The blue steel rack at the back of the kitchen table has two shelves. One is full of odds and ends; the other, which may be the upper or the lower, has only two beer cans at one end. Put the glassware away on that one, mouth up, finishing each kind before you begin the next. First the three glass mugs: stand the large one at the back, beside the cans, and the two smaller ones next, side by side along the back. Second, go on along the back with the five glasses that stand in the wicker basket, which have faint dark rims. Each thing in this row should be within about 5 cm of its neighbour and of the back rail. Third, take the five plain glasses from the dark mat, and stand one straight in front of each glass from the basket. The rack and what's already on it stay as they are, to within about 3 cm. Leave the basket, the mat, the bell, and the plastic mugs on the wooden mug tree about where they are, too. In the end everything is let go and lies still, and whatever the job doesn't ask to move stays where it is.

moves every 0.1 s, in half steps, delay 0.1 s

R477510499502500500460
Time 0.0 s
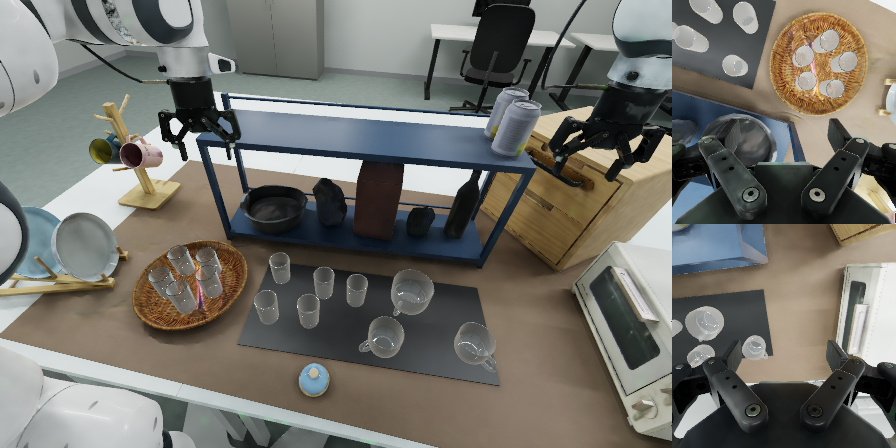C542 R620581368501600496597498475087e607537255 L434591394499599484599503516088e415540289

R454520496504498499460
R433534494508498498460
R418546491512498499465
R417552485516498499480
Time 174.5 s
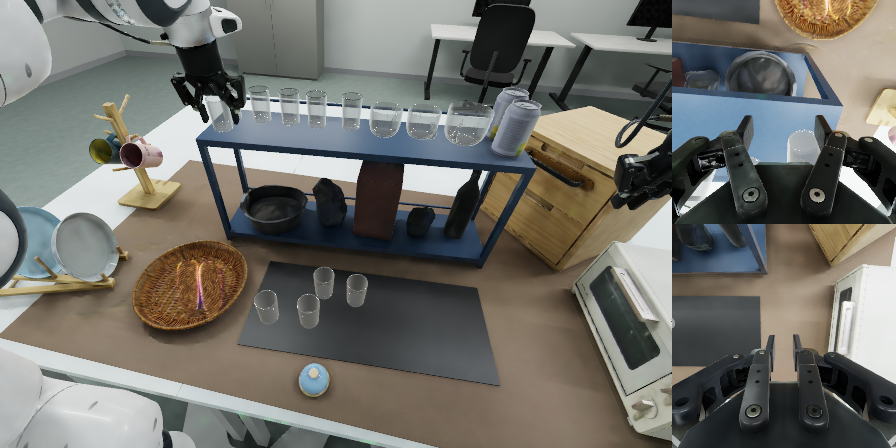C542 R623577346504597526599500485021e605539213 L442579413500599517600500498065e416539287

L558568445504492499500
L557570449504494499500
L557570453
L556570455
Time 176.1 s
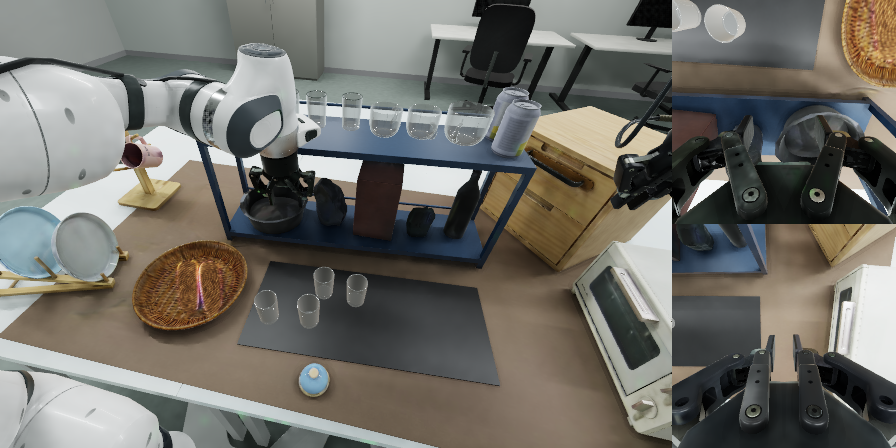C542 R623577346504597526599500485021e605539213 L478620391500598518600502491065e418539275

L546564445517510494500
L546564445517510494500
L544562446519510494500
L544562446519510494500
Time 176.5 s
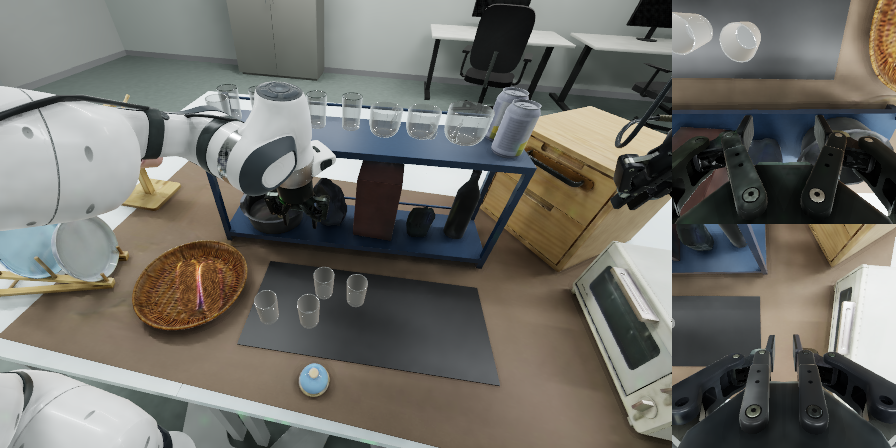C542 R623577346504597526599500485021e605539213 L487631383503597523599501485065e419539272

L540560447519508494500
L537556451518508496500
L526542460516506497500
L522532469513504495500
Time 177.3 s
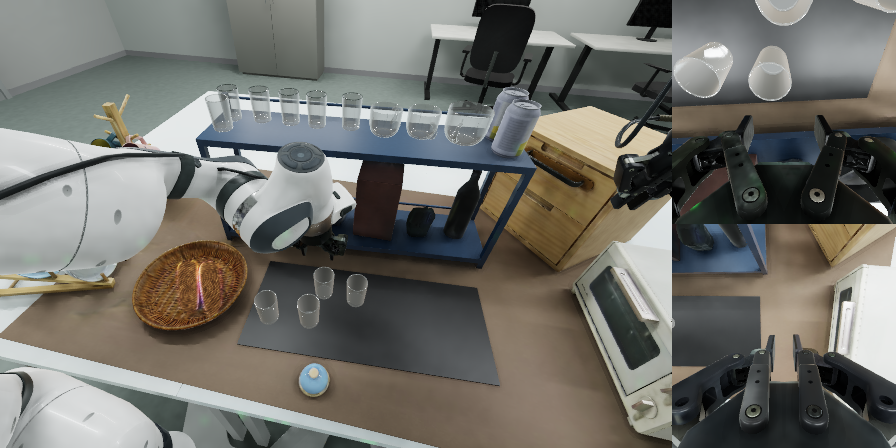C542 R623577346504597526599500485021e605539213 L495643374505595530598501480065e420539270

L510512488507502496500
L510512490507500496500
L512514489507500494500
L514516489507500494500
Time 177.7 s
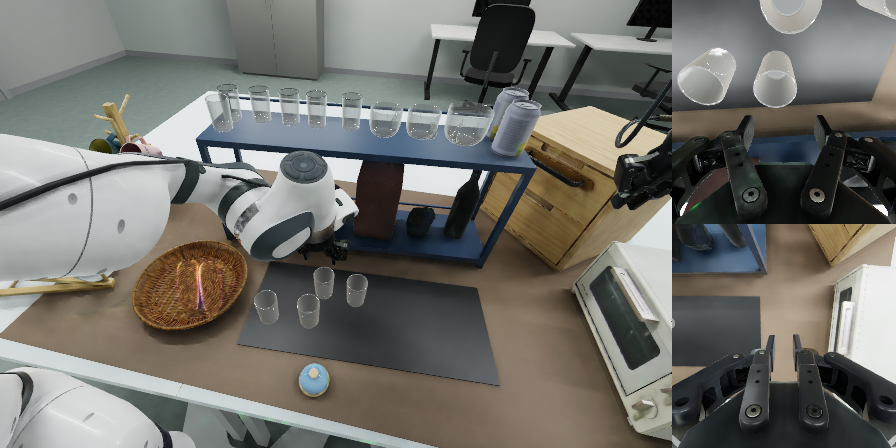C542 R623577346504597526599500485021e605539213 L497645372504595531598502480065e420539270

L512516491507502494500
L509512494505502495500
L507508496505500495500
L504504499505500495500
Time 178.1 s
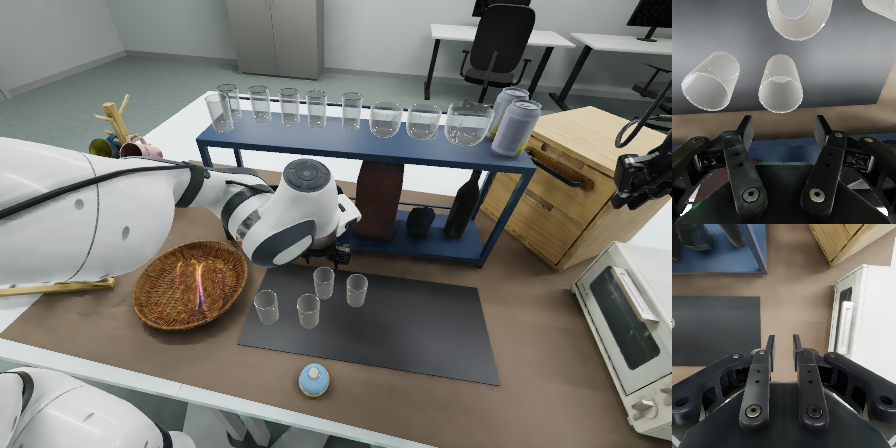C542 R623577346504597526599500485021e605539213 L498647371505595531598502480065e421539270

L504504499505500495500
L504502499505500495500
L504502499505500495500
hold
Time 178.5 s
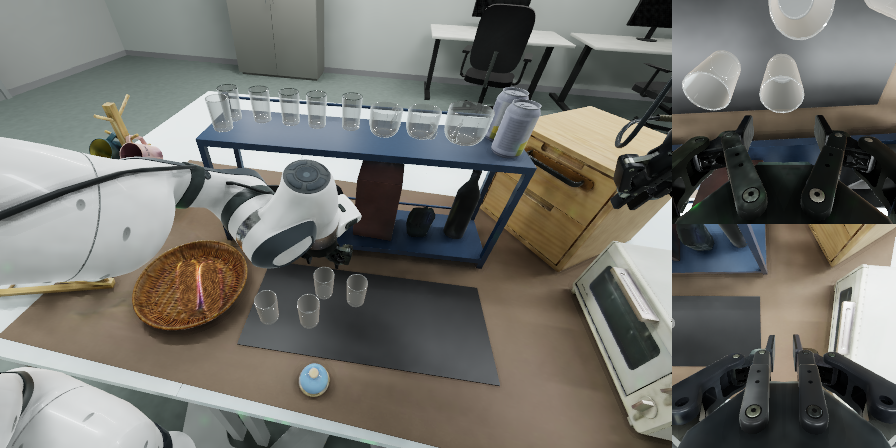C542 R623577346504597526599500485021e605539213 L498647371506594532598501480065e421539271

hold
hold
L498496498
L498496498
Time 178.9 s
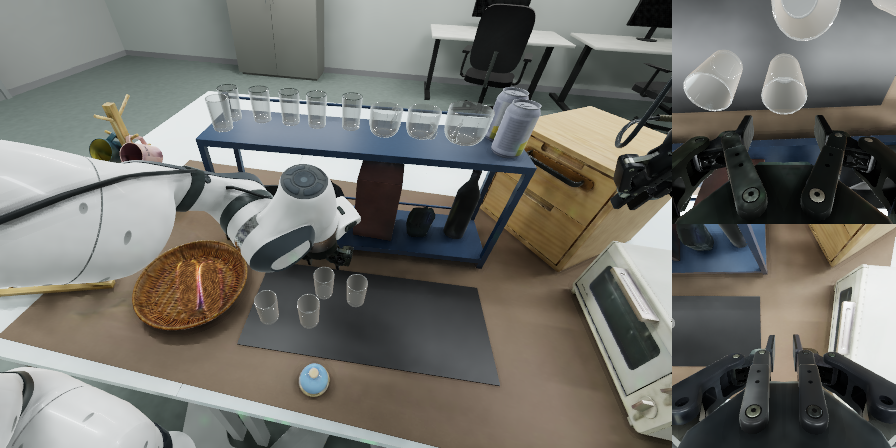C542 R623577346504597526599500485021e605539213 L499648371507594533598500480065e421539270

L496496499
L496496499
L496496501
hold
hold
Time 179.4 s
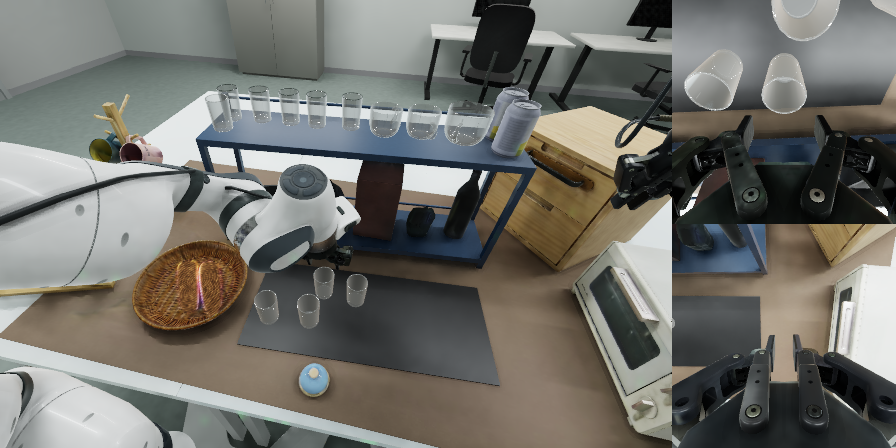C542 R623577346504597526599500485021e605539213 L498647371507594534598500480065e421539270

hold
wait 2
L500514500500502500507
L500528500500502500507
L502546500500500500507
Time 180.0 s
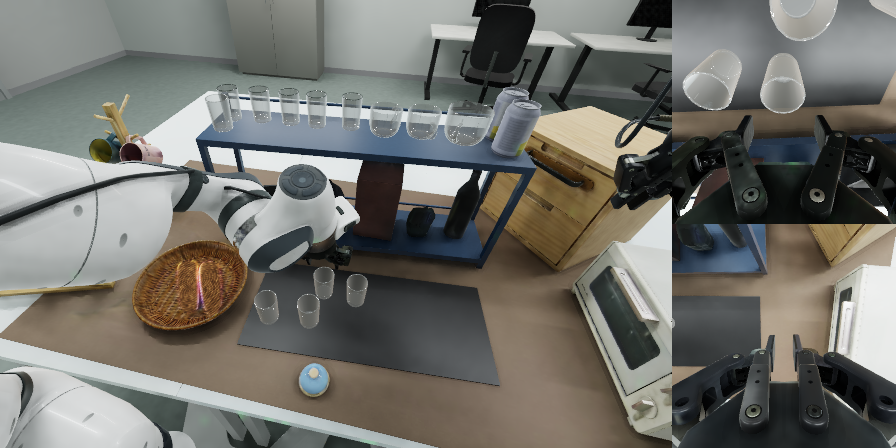C542 R623577346504597526599500485021e605539213 L498648371507594534598500479071e421539270

L504558501
L507554505
L509552506
L508546510
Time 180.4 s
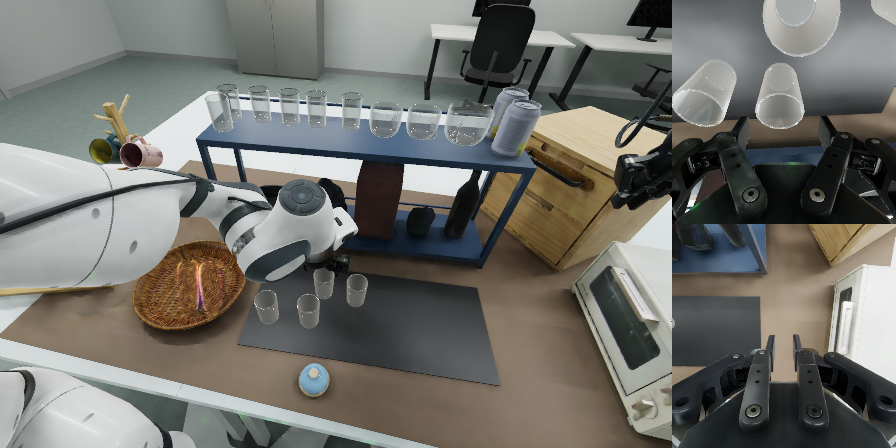C542 R623577346504597526599500485021e605539213 L497655370506594534598501480072e422539273

L508540510
L508536510
L508532509
L508530509
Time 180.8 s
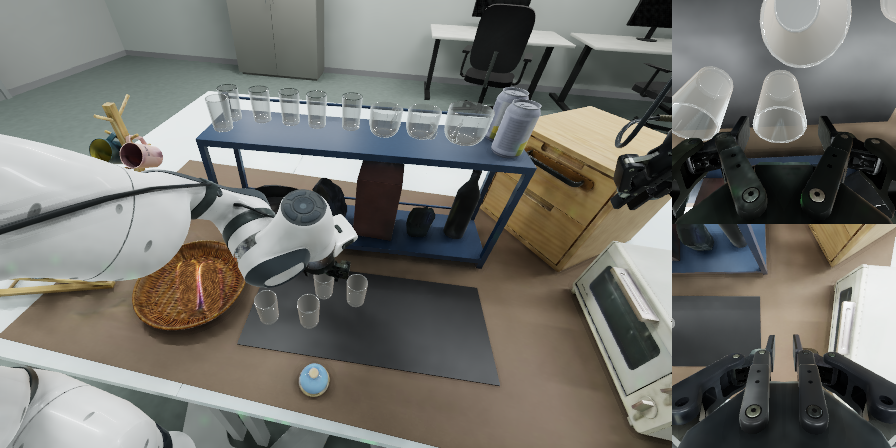C542 R623577346504597526599500485021e605539213 L497659370506594534598501480072e423539276

L508524509
L508524509
L508524509
L508522509
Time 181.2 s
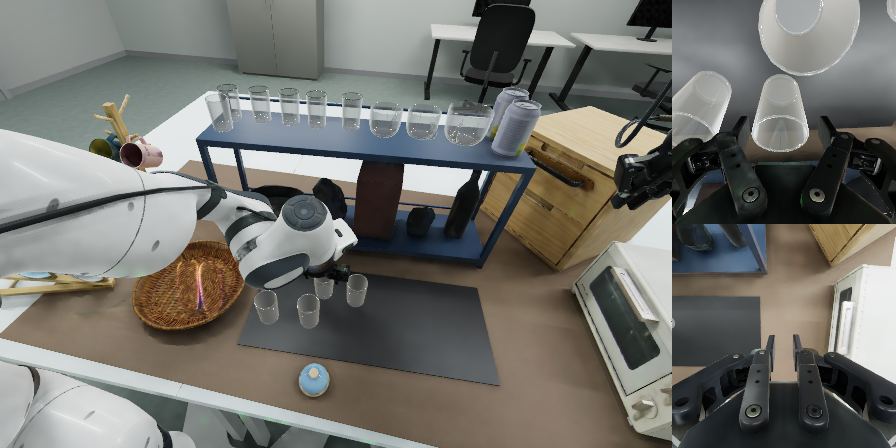C542 R623577346504597526599500485021e605539213 L497661370506594534598501480072e424539278

L508518509
L508512509
L506510509
L506508509
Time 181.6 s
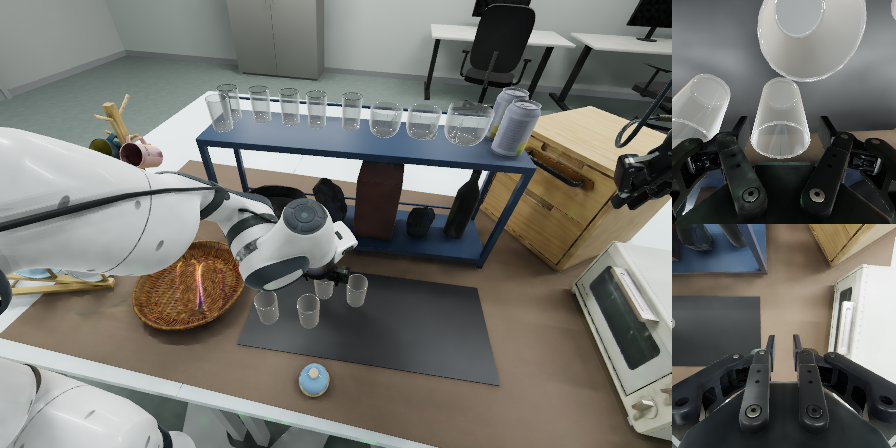C542 R623577346504597526599500485021e605539213 L497663370506594534598501480072e424539280

L506506509
L506504507
L505502505
L507498505
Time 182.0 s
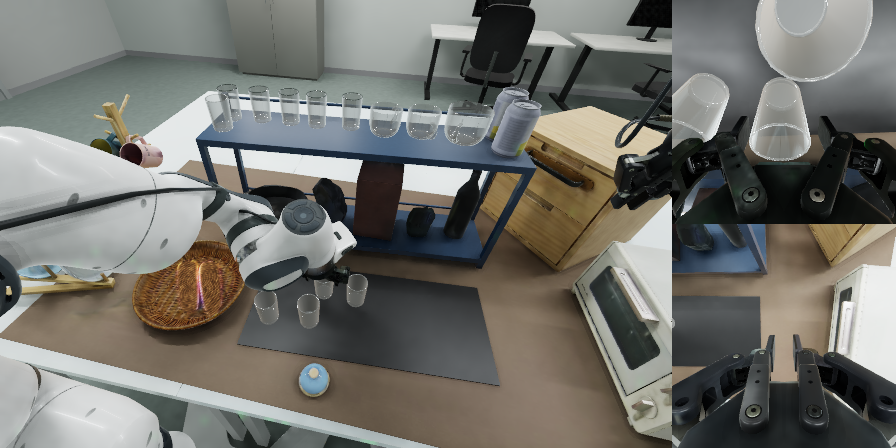C542 R623577346504597526599500485021e605539213 L497664371507594534598500480072e425539281

L505496503
L505496503
hold
hold
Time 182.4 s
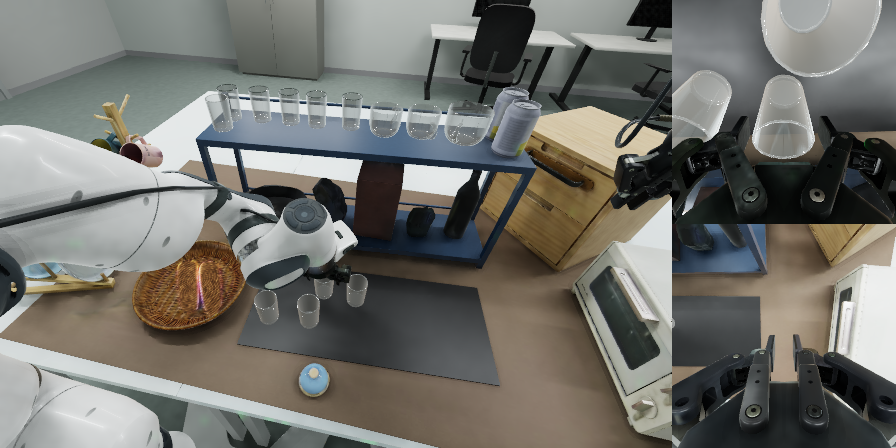C542 R623577346504597526599500485021e605539213 L498663371507594534598500480072e425539281

hold
hold
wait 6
L498500498498500502460
L498500498498500502460
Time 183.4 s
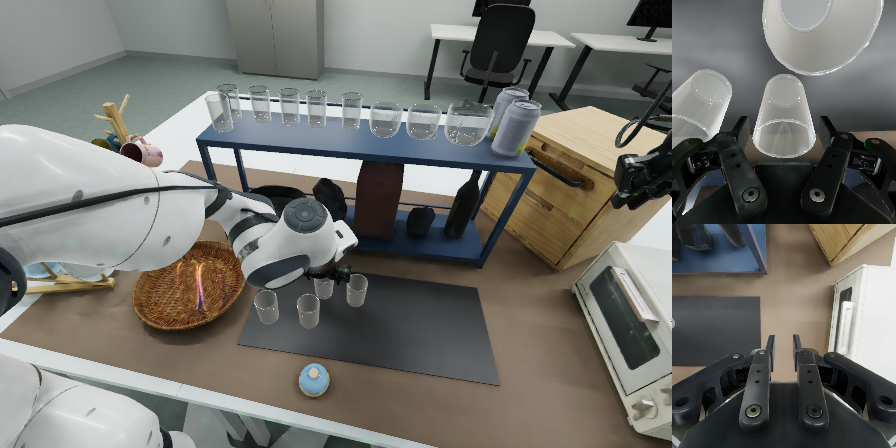C542 R623577346504597526599500485021e605539213 L498664371507594534598500480064e425539281

L498500498500500500460
L500498500500500500460
L502500500500502500460
L500500500500502500460
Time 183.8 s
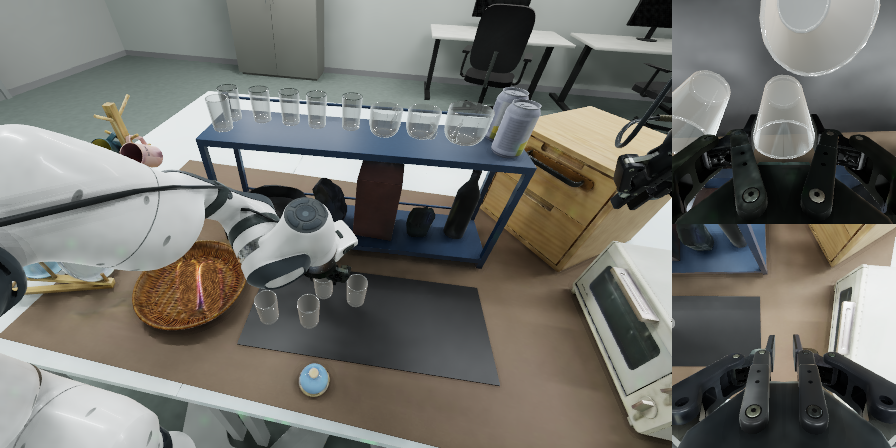C542 R623577346504597526599500485021e605539213 L498664371507594534598500480054e425539281

L502500500500502500460
L502500500
L502500500
L502500500
L502500500
L502484500
L500468500
L500442500
L496420499
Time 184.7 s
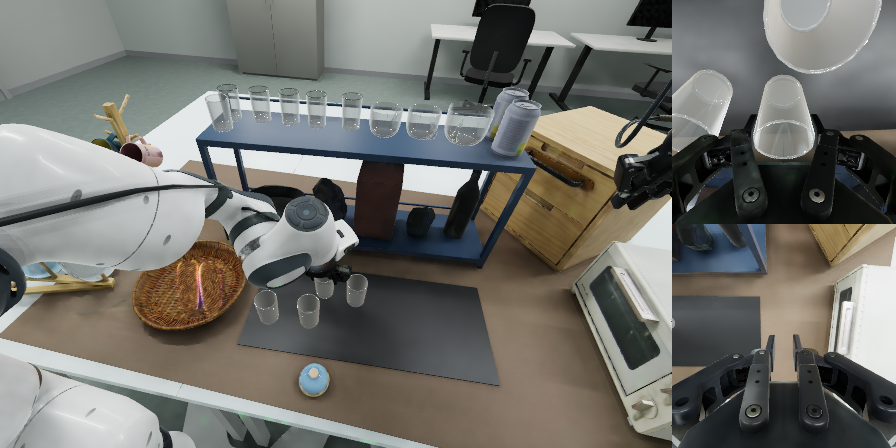C542 R623577346504597526599500485021e605539213 L499662371507594533598500479054e424539280

L493428497
L491446496
L490470492
L490486492
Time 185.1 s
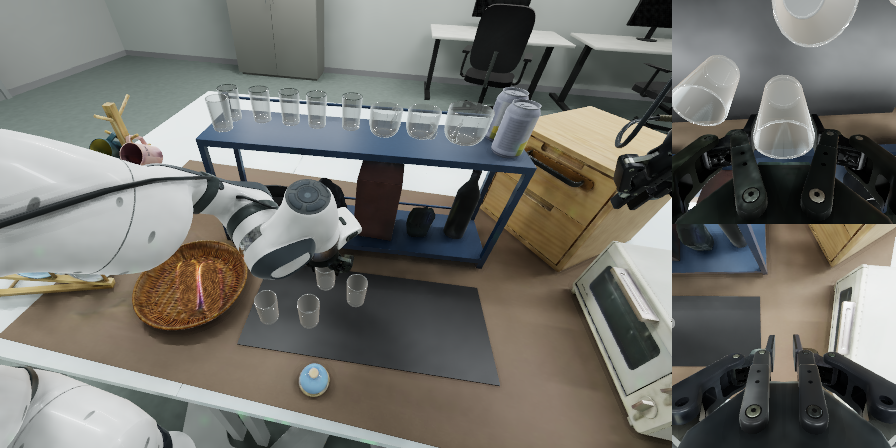C542 R623577346504597526599500485021e605539213 L499654372507594534598501479054e423539276

L491492494
L491494496
L491496496
L493498495
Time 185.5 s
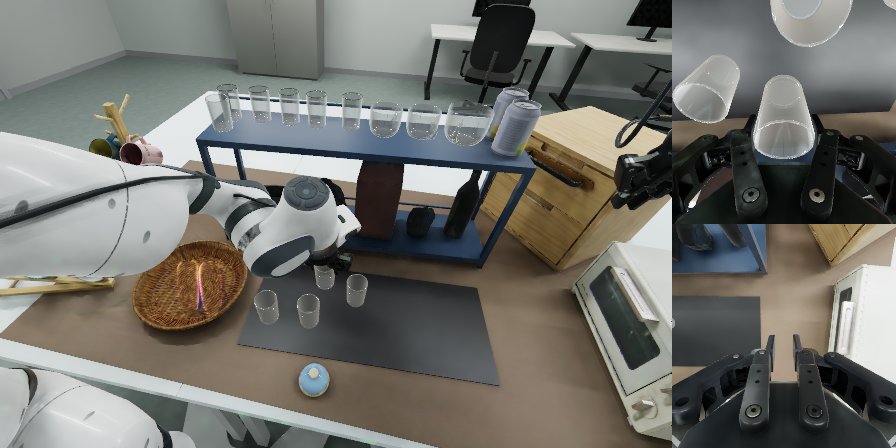C542 R623577346504597526599500485021e605539213 L499653372507594533598500479054e422539274

L495500495
L497500497
hold
hold
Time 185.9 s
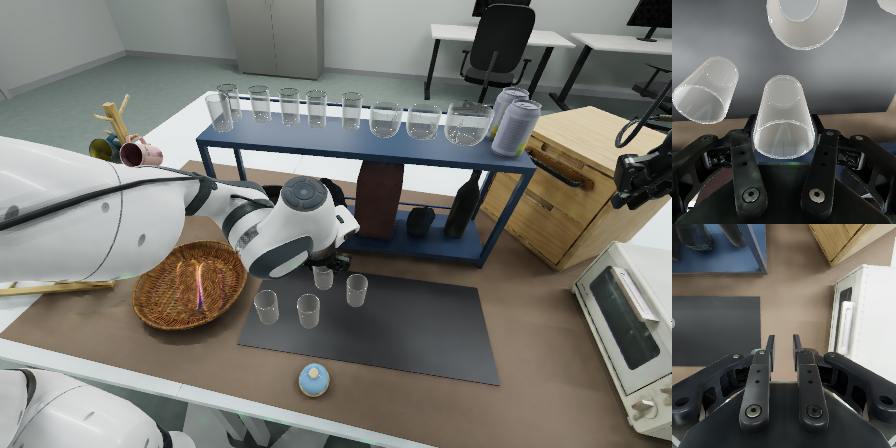C542 R623577346504597526599500485021e605539213 L498653371507594534598501479054e422539273

hold
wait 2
L492484510
L484466520
L472438531500498500490
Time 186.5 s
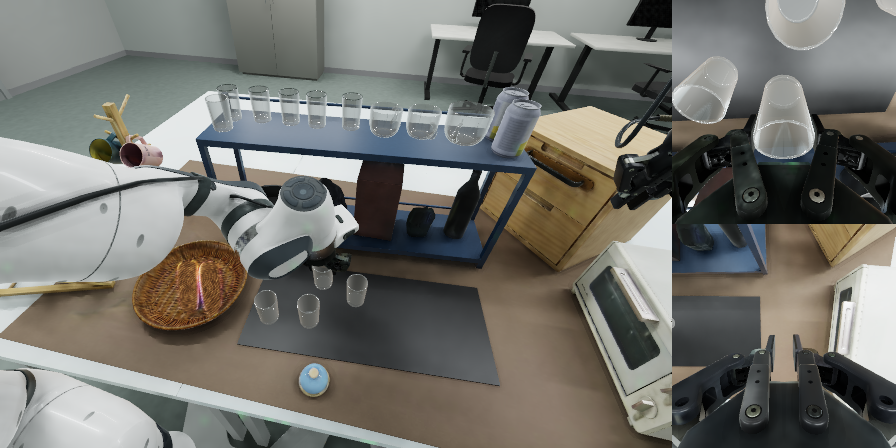C542 R623577346504597526599500485021e605539213 L497652372507594533598500479054e421539272

L464412540
L461392545502498500490
L457380548
L455374546502498500490
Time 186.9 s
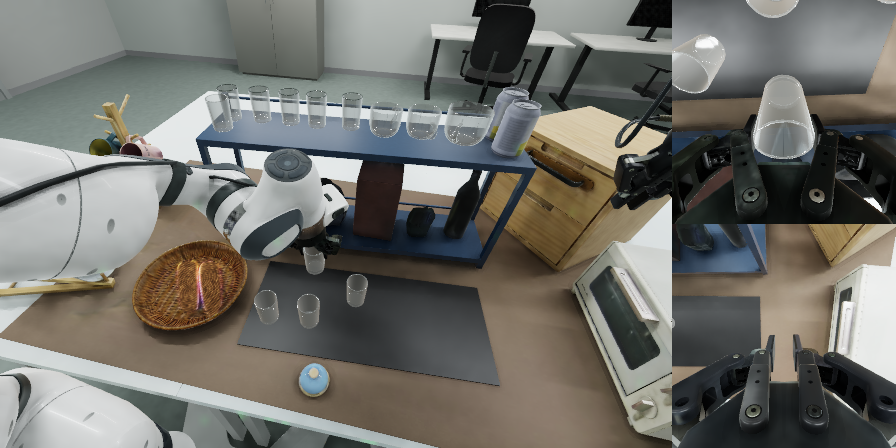C542 R623577346504597526599500485021e605539213 L491639378507594534598500481054e418539267

L455374546
L455374546500496502490
L455374548
L456376550
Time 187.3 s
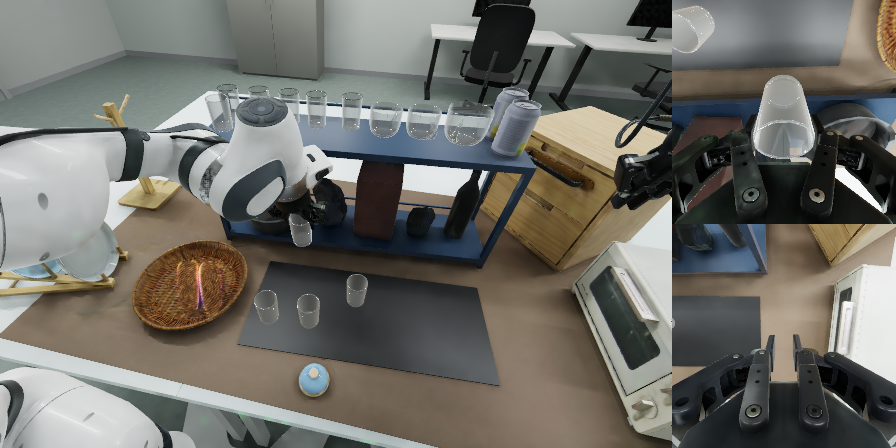C542 R623577346504597526599500485021e605539213 L483620384507593536598500482054e415540262

L452376555
L451376558496498501490
L447376560494498501490
L448378562494498501490
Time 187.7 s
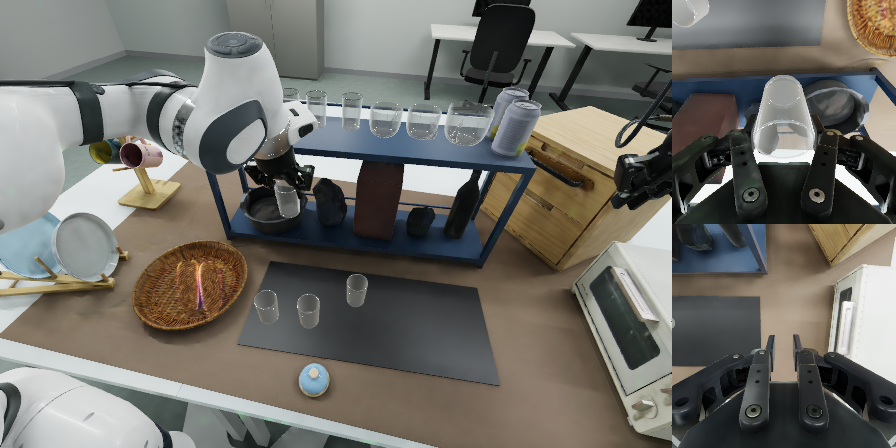C542 R623577346504597526599500485021e605539213 L476601389507593535598500482054e413540261

L448380564495498503490
L454392571495498503490
L457404577495498503490
L461422584495496503490
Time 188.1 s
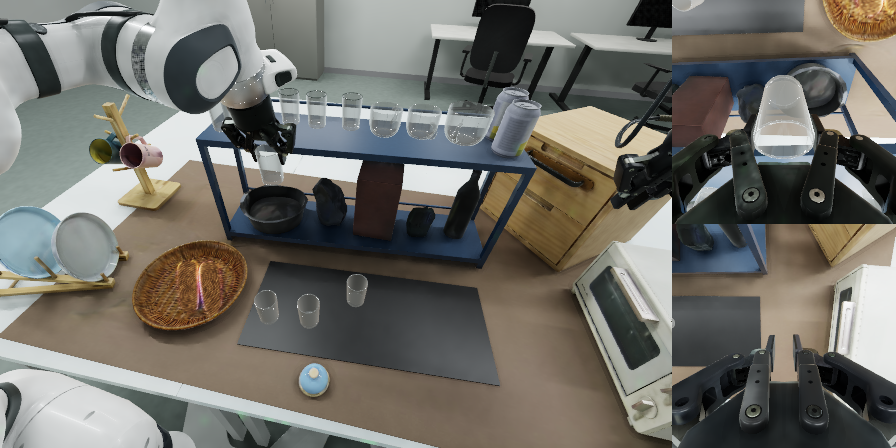C542 R623577346504597526599500485021e605539213 L468583394507593535598500482054e413540264

L464432590495496503490
L463444596495496503490
L463450602495496503490
L462462610497496503490
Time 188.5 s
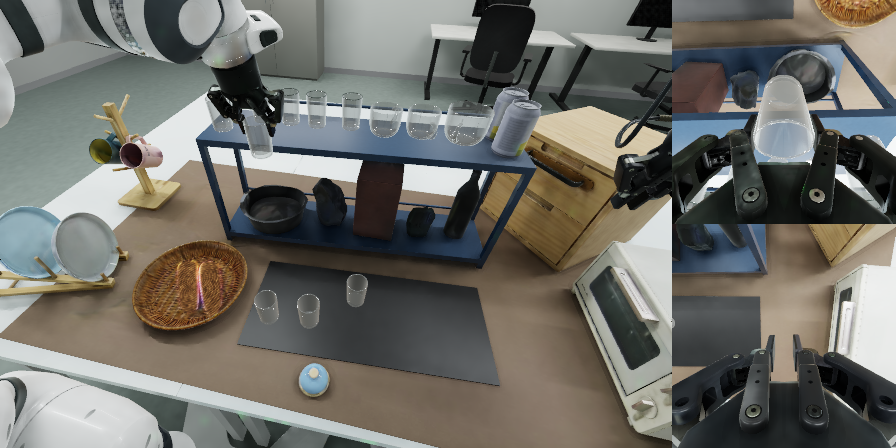C542 R623577346504597526599500485021e605539213 L463573402507594534599499483054e414539271

L463470616497496503490
L464484620497496503490
L465494622497494503490
L472502600498496502490
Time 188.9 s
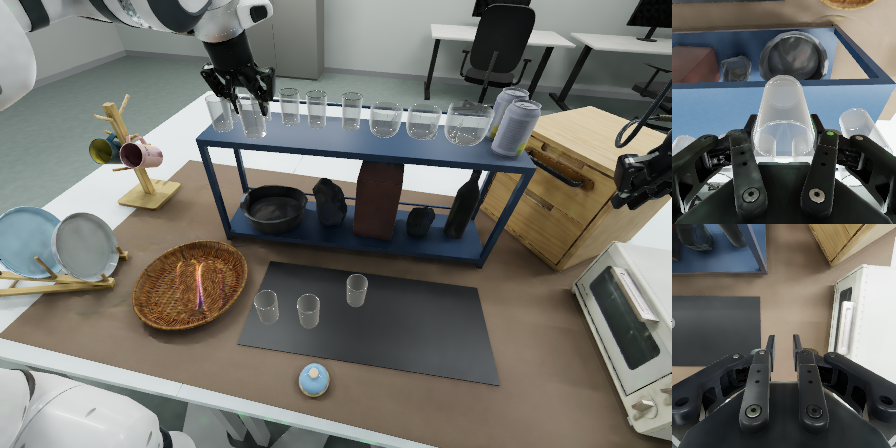C542 R623577346504597526599500485021e605539213 L458568416507594534599499484054e416539282

L475510593499496504490
L475514585499496504490
L477512574499496504490
L476518571499496504490
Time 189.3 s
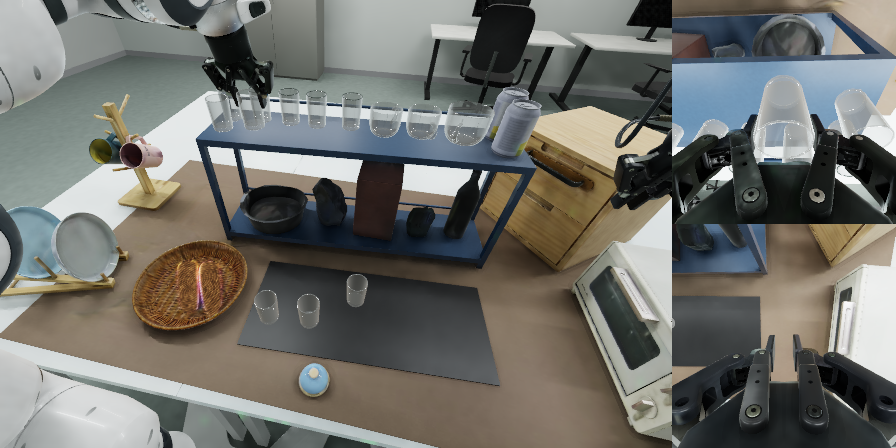C542 R623577346504597526599500485021e605539213 L456569423507594534599499484054e418540289

L475524565499496504490
L478524558499496504490
L479526554499496504490
L482526549
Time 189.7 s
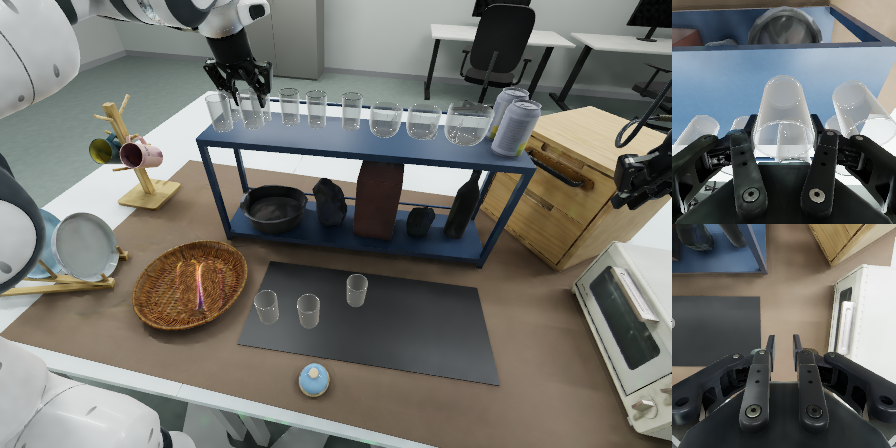C542 R623577346504597526599500485021e605539213 L455571426507594533599499484054e418540293

L483526545
L484526542
L484528540503496503490
L484526540505496503490
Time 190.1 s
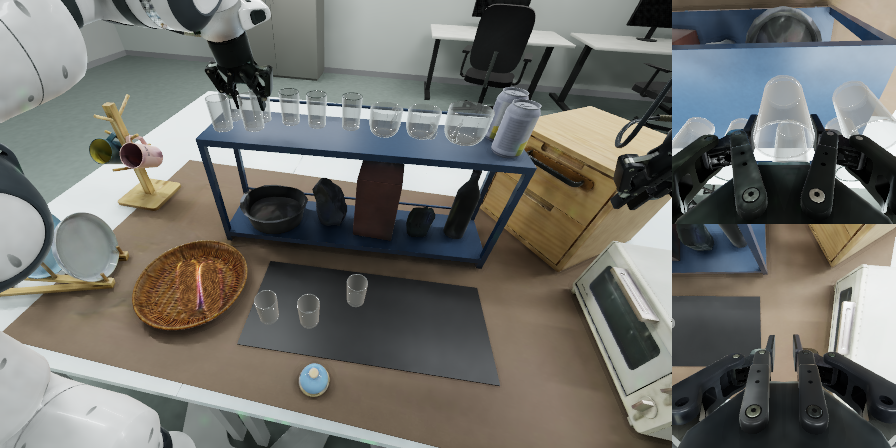C542 R623577346504596526599500485021e605539213 L455573427506595532599499484054e418541294

L486528538505496503490
L485526536505496503490
L485524534503496503490
L484520532503496503490
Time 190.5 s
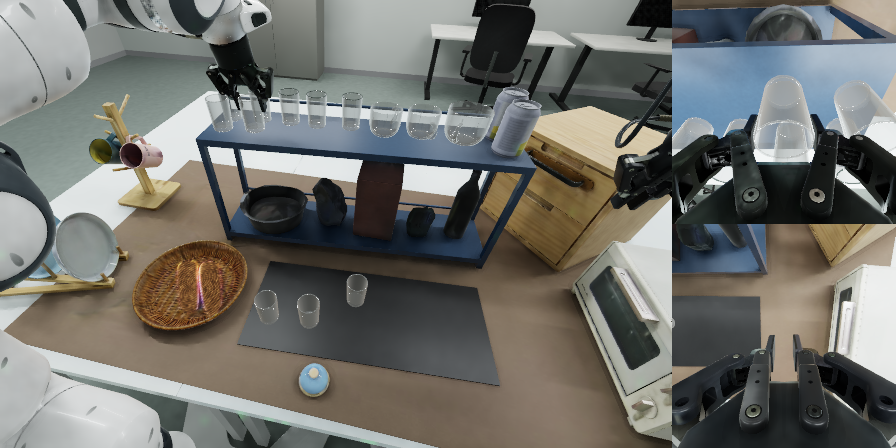C542 R623577346504596526599500485021e605539213 L455574428506594532599499484054e418541294

L484520532503496503490
L482518532503496503490
L482518532503496503490
L486518530
L490512522
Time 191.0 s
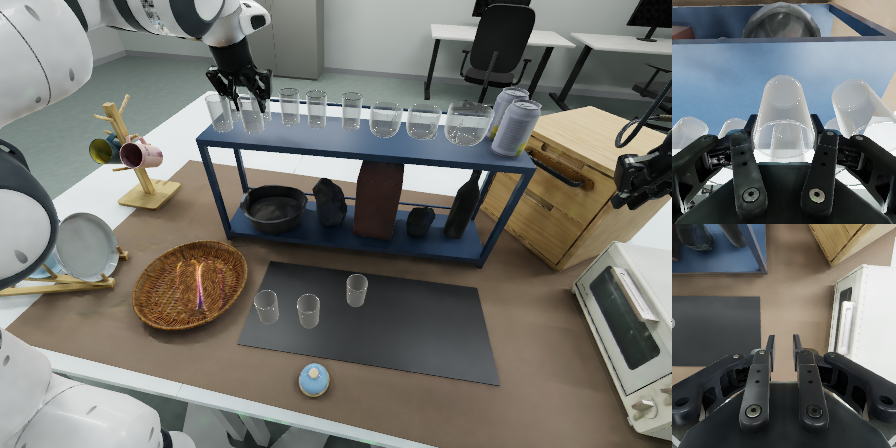C542 R623577346504596526599500485021e605539213 L453576431505594533599500485054e418541296

L499504513
L501498504
hold
hold
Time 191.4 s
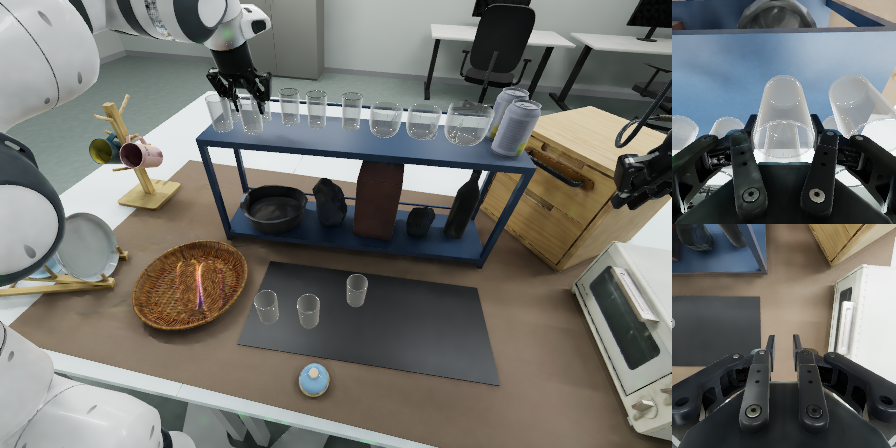C542 R623577346504596526599500485021e605539213 L453577432504594534599501485054e419541297

hold
hold
L500498500500498498514
L500498500500498498510
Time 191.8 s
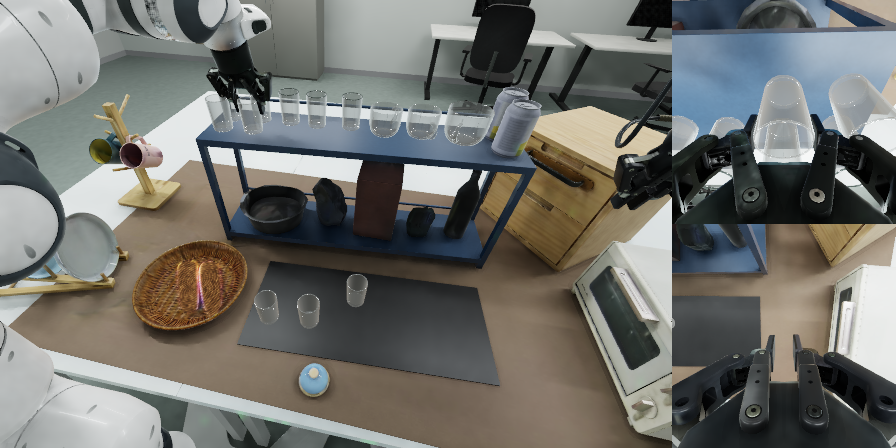C542 R623577346504596526599500485021e605539213 L452577432504594534599501485055e419541297

L502498500500498498510
L502498500500498498507
hold
L503502497
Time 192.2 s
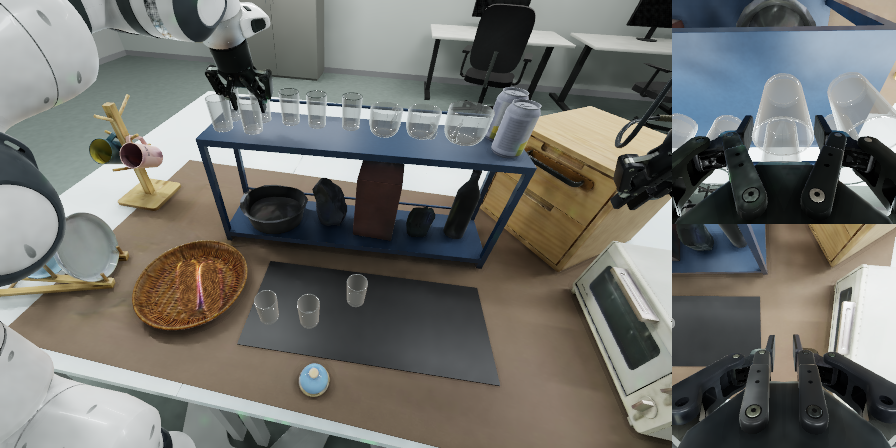C542 R623577346504596526599500485021e605539213 L452576432504594534599501486064e419541297

L503502497
L503502497
hold
hold
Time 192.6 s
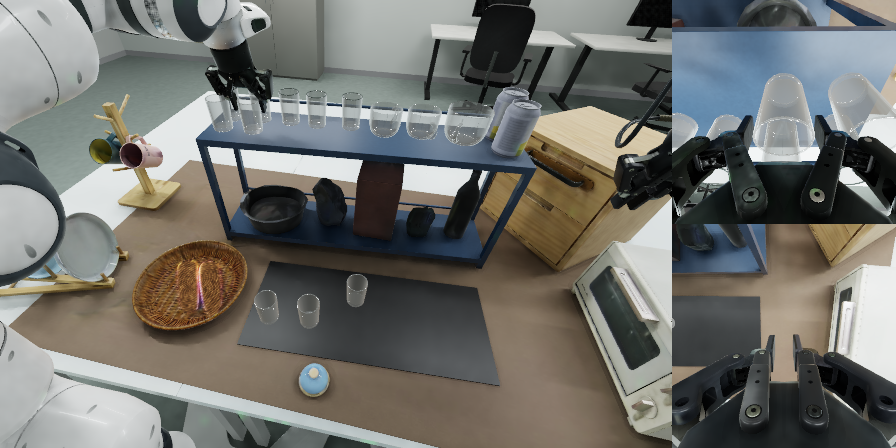C542 R623577346504596526599500485021e605539213 L453576432504594534599500486064e418541296

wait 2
L499492484
L498486470
L496478452
L494472434
L499480416494494501500
L504496405490490502500
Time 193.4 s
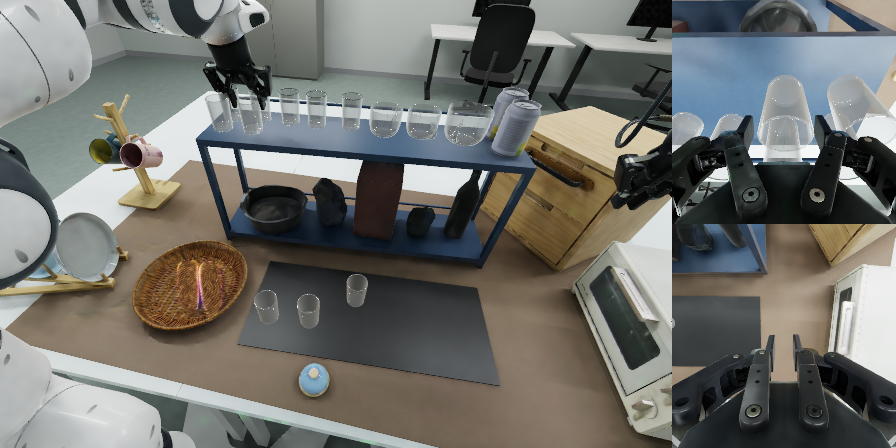C542 R623577346504596526599500485021e605539213 L453572428505594534599500487064e418540293

L518518400488482501500
L526536400488478503500
L531552405488474503500
L529560408489472504500
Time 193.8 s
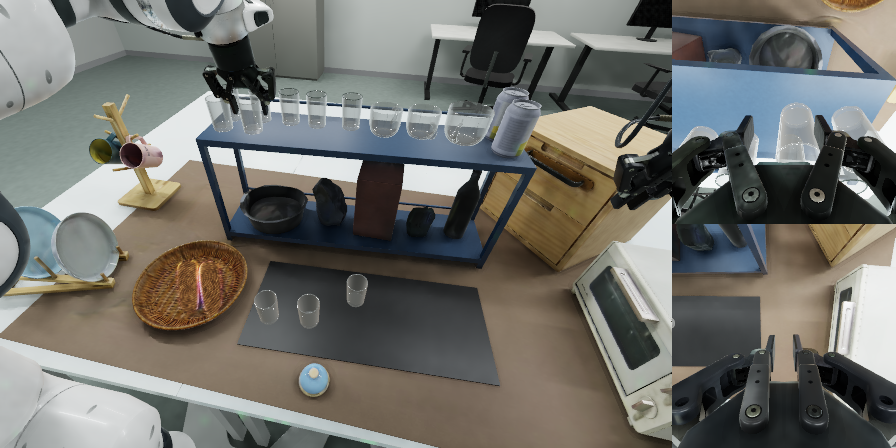C542 R623577346504596526599500485021e605539213 L458574417503596528600498496064e418539288

L524564413493472506500
L521566416495472505500
L520568420499474506500
L519570424501476506500
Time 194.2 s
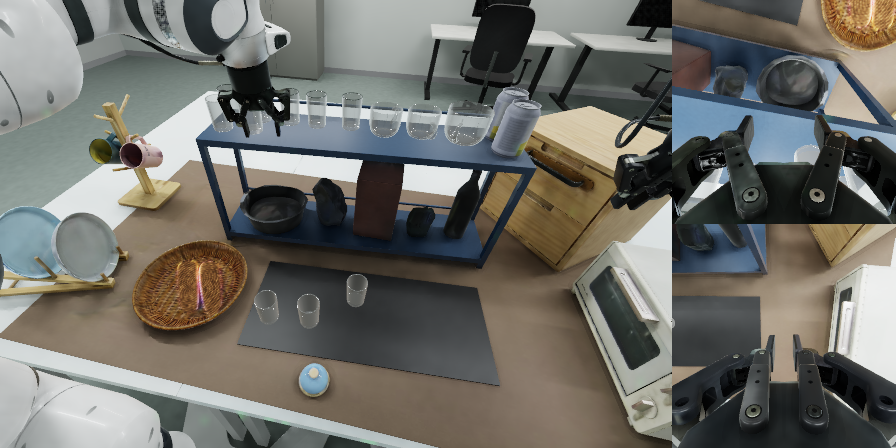C542 R623577346504596526599500485021e605539213 L465584406500597523599498510064e418539282

L520572430505478505500
L519572435509478504500
L518574439511480506500
L518576439513480505500
